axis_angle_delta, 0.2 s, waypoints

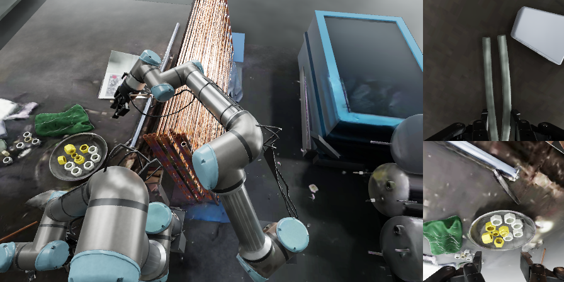R 409 519 244, -33 61 -72, -89 -45 4, 54. L -135 543 17, 15 -24 -96, 85 53 0, 32. Camera -164 45 1037, 51 4 -86, 11 -99 2

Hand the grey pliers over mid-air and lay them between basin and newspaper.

right position: 0.0 0.0 0.0; rotation: 0.14 -0.99 -0.03 0.1; gripper: 5.5
left position: 0.1 0.1 3.5; rotation: -0.31 -0.89 0.33 0.3; gripper: 0.0
